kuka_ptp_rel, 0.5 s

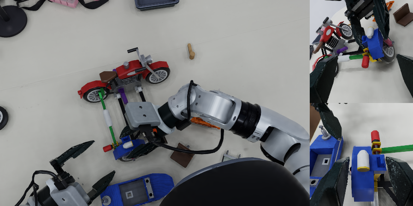R joints -46 -27 44 -2 29 40 51, 221 71 60, -18 84 -51, 97 9 -21, 44. L joints 1 73 -36 6 -14 -58 -13, 203 130 79, 43 -88 -20, -80 -28 -53, 74. Camera 76 54 684, 33 -10 -94, -28 -96 0

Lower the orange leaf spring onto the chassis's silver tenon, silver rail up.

R: PTP_REL {A1 0.17, A2 -4.10, A3 -2.16, A4 -2.53, A5 1.42, A6 0.67, A7 2.42}
R: GRIP(44.9)
L: GRIP(74.0)
